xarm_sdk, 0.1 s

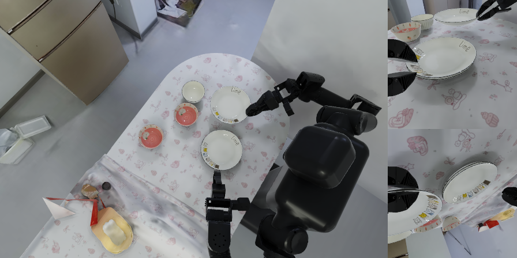R 303 -206 86, 48 75 -45, 64 5 77, 5. L 276 139 97, 38 -64 -66, -31 59 -75, 17. Camera 285 313 1278, 16 -24 -96, -84 -55 0
right.set_servo_cartesian([303.0, -206.0, 85.8, 120.7, -27.0, 132.2])
right.set_gripper_position(41)
left.set_servo_cartesian([276.5, 139.0, 97.0, -131.7, 1.6, -150.5])
left.set_gripper_position(149)

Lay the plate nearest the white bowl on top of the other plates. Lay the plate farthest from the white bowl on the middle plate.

right.set_servo_cartesian([303.1, -206.1, 85.7, 120.7, -27.0, 132.2])
right.set_gripper_position(0)
left.set_servo_cartesian([276.7, 140.1, 95.7, -132.0, 1.2, -150.2])
left.set_gripper_position(166)
